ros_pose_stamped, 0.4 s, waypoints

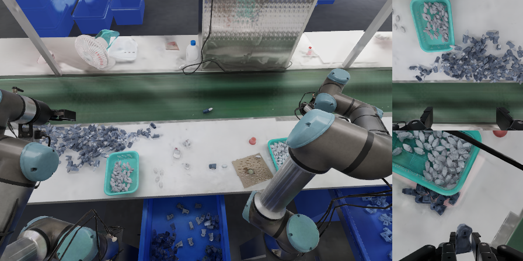R 525 -610 137, 0 0 -100, 86 50 0, 25. L 381 440 428, 48 -1 -88, 2 100 -1, 87. Camera -93 -2 1047, 54 -4 -84, -5 -100 1
right_pose: {position: {x: 0.5253, y: -0.6098, z: 0.1371}, orientation: {x: -0.498, y: -0.867, z: -0.002, w: 0.001}}
right_gripper: {position: 0.0254}
left_pose: {position: {x: 0.3810, y: 0.4396, z: 0.4281}, orientation: {x: 0.006, y: 0.969, z: -0.006, w: 0.247}}
left_gripper: {position: 0.0874}

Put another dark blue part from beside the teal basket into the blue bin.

right_pose: {position: {x: 0.5328, y: -0.4611, z: 0.1219}, orientation: {x: -0.310, y: -0.951, z: -0.001, w: 0.002}}
right_gripper: {position: 0.0004}
left_gripper: {position: 0.0876}
